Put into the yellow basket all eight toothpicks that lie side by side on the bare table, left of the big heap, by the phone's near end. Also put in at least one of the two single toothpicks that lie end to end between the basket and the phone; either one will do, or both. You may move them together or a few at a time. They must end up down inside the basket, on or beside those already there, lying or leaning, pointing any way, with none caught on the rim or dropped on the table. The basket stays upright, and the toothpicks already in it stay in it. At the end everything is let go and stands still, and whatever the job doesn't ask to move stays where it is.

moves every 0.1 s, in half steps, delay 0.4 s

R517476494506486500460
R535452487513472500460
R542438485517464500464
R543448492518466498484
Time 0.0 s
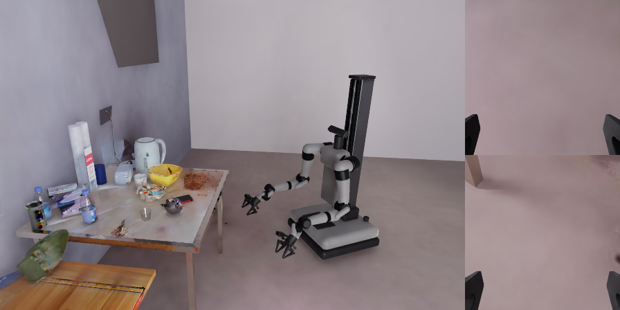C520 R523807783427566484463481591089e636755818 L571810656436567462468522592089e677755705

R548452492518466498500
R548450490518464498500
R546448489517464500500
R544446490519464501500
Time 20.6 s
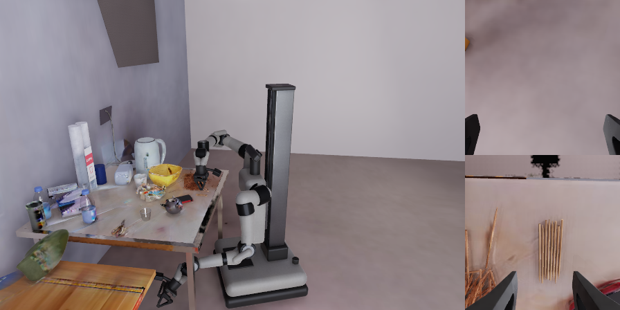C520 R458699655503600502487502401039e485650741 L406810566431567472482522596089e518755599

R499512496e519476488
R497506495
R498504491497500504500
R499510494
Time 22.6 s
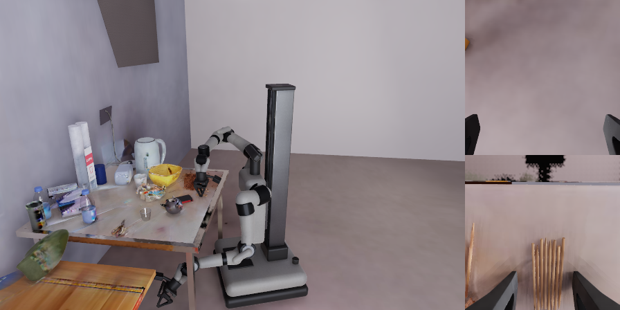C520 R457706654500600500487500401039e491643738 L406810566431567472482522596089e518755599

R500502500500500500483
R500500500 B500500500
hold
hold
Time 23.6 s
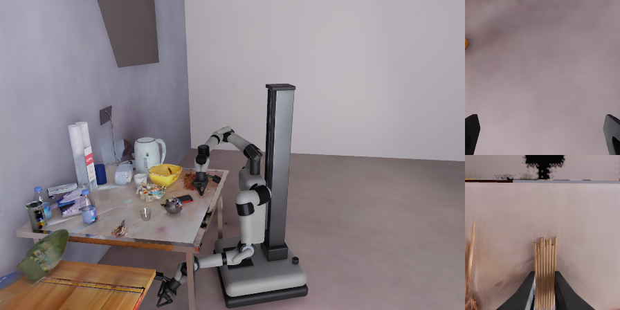C520 R457706654500600500487500401013e492643738 L406810567431567472482522596089e518755599

R478386516
R488434510e516482491
R498476502e514486493
R504502499
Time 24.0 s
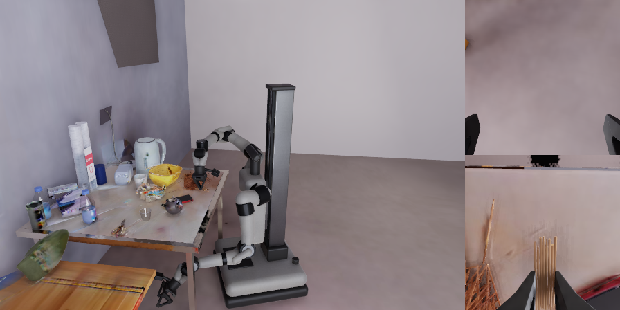C520 R455691655501600500487500401013e493642737 L406810567431567472482522596089e518755599

R505500495
R503500496
R503500496
hold
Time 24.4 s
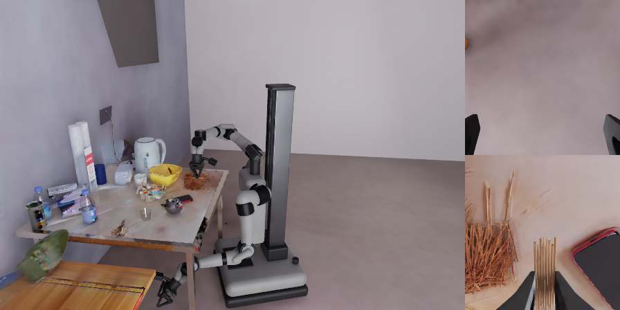C520 R452682657500600500485500401013e495639737 L406810567431567472482522596089e518755599

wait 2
R473496511500506500500
R446490524500514500500
R432488531500518500500
R431490537502518500500
R434488533502516500500e495494485
R436488534502516500500e499488477
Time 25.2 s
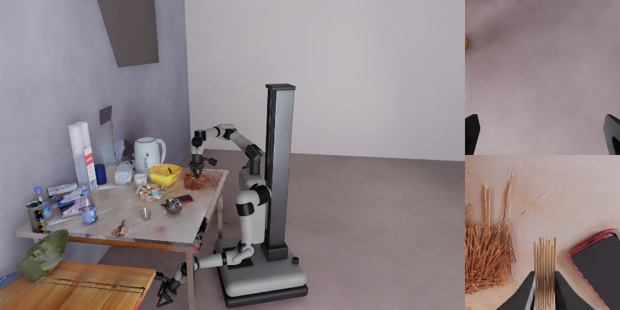C520 R449681658500600499483499401013e494639736 L406810567431567472482522596089e518755599

R437492538502516500500
R442484535500514502500
R443484537502516502500
R444490544502516500500
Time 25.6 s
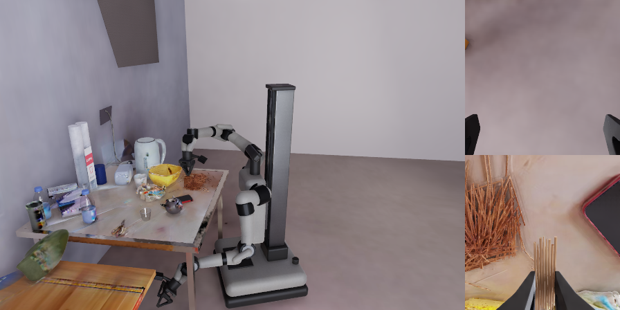C520 R435681665501600499470500404013e492640734 L406810567431567472482522596089e518755599

R446490544502516500500
R448490545502516500500
R451492549502514500500
R453492552502514500500
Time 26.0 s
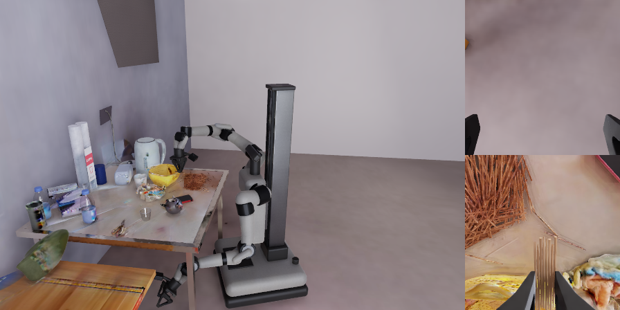C520 R423678672500600498461498408013e491638730 L406810567431567472482522596089e518755600

R455494552502516500500
R455502552502518500500
R457512550502518500500e481508482
R461520551502518498500e480510486
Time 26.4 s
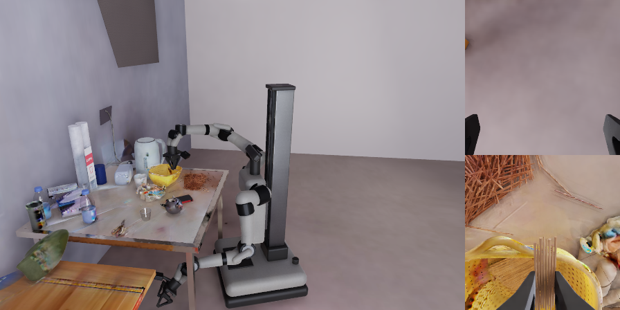C520 R413678682500600498452498413013e490637725 L406810567431567472482522596089e518755600

R469546541502512498500
R479560524
R483564521
R493544515
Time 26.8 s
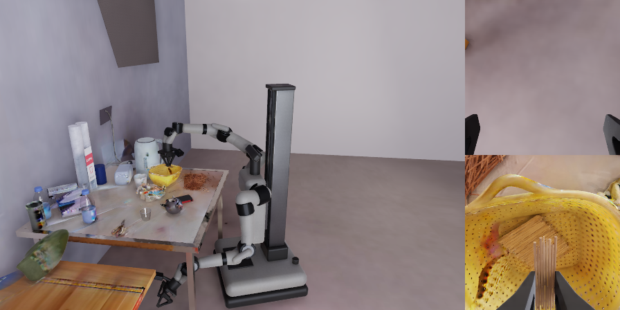C520 R404679693499600500441499419013e487638721 L406810567431567472482522596089e518755600

R496532509
R499532506
R501532506
R500526508
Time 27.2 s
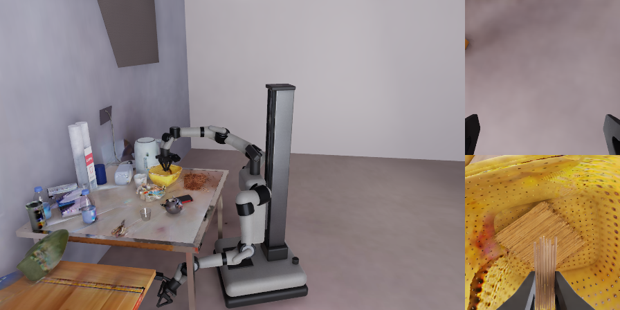C520 R401689695500600499440499420013e485640721 L406810567431567472482522596089e518755600

R498520508
R498518510
R498518508e498500491
R498518508e498500491
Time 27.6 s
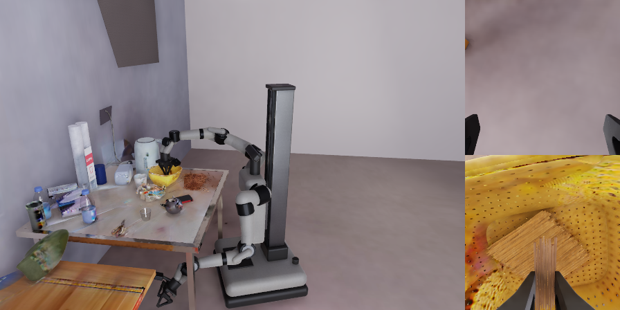C520 R401694695499600499441499420013e484641722 L406810567431567472482522596089e518755600

R498514502
R497506495
hold
hold
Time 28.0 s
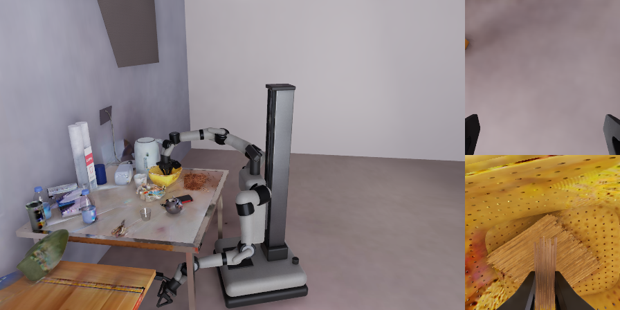C520 R402700697501600501439501421013e484642722 L406810567431567472482522596089e518755600

hold
hold
hold
R500500502500500500523
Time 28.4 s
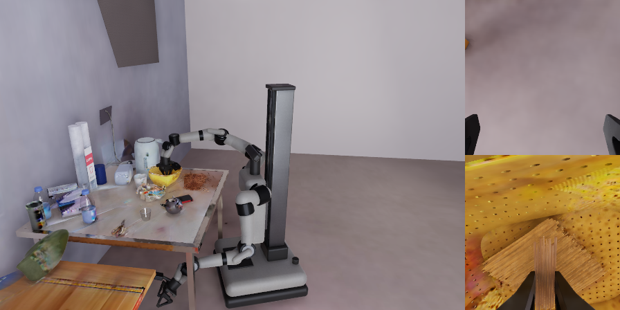C520 R401700696500600499439499420013e484642721 L406810567431567472482522596089e518755600

R500500502500500500523
R500500502500500500516
hold
hold
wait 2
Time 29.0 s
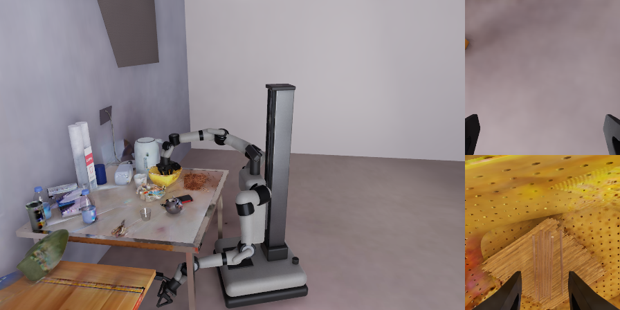C520 R401701696500600499439500420035e484642721 L406810567431567472482522596089e518755600

R500454500502488502500
R500408500501478506500
R509384487500472508500
R524396474502470509500
R534438464502466509500
R537466461502464511500
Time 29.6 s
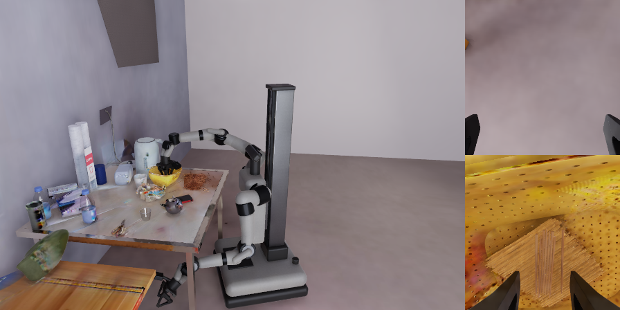C520 R401693697498600500446499416035e484641721 L406810567431567472482522596089e518755600

R546486454502462509500
R550494453502464509500
R535494470501478506500
R535494468500478508500e529482490
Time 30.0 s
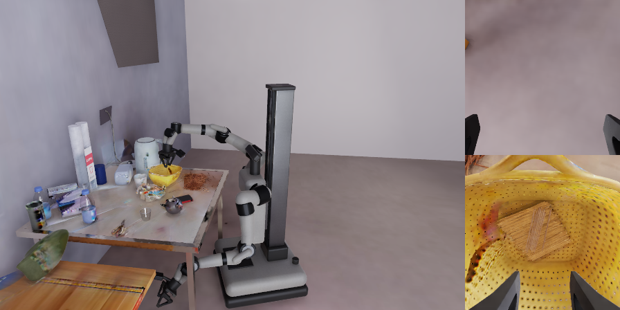C520 R407678689491600499470496405035e488637720 L406810567431567472482522596089e518755600

R543498460500472508500e535480489
R536494463503476507500
R539494451500472508500
R544504454502466511500
